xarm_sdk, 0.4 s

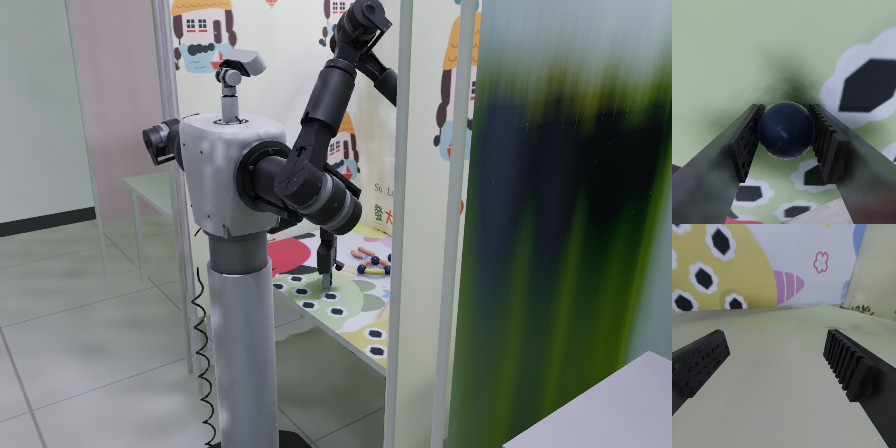R 432 -433 294, 32 -3 -95, 95 1 32, 80. L 351 72 19, 0 1 -100, -71 -70 -1, 35. Camera -679 -1377 874, 56 76 -34, 81 -59 0
right.set_servo_cartesian([431.5, -432.9, 294.5, 161.5, 1.8, 90.2])
right.set_gripper_position(850)
left.set_servo_cartesian([350.6, 71.7, 18.9, -179.6, 0.2, -45.6])
left.set_gripper_position(370)

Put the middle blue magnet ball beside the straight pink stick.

right.set_servo_cartesian([431.5, -432.9, 294.5, 161.4, 1.8, 90.1])
left.set_servo_cartesian([354.0, 75.5, 47.1, -179.4, 0.5, -44.3])
left.set_gripper_position(252)
